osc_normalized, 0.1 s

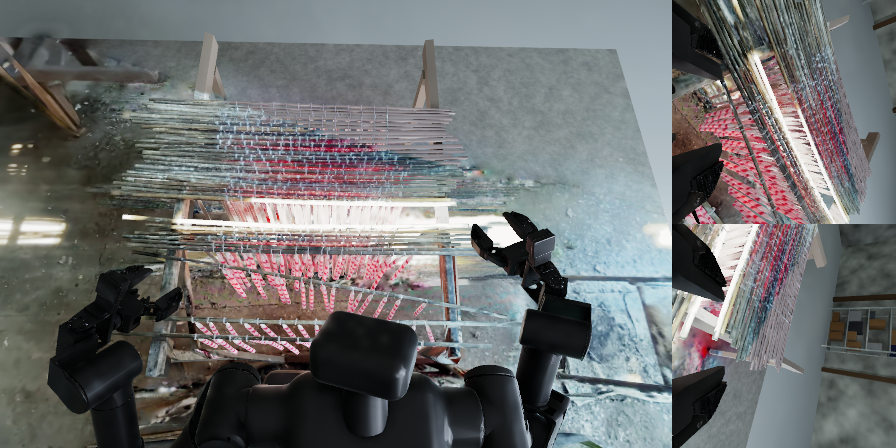R 454 -334 855, 87 32 -38, 37 -93 7, 73. L 285 442 864, 67 -34 -66, -51 -86 -8, 71. Camera 18 54 1859, 38 -1 -92, 1 -100 1

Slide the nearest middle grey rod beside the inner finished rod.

[-0.024, 0.007, -0.013, -0.019, 0.021, 0.027, -0.59, 0.014, -0.002, -0.014, 0.027, 0.012, -0.032, -0.57]
